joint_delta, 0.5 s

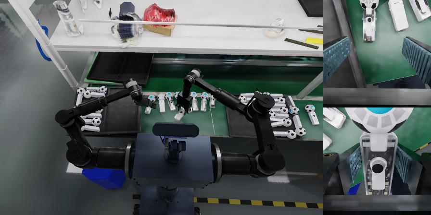R joints -1 88 -54 89 89 87, 445 -80 163, 0 0 -100, -57 -82 0, 41. L joints -4 51 -101 104 -78 128, 462 173 198, 37 -8 -93, -21 -98 0, 72. Camera -199 33 1321, 50 3 -86, 5 -100 -1

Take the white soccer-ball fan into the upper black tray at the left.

R500500500500500499490 L549683475663571439503
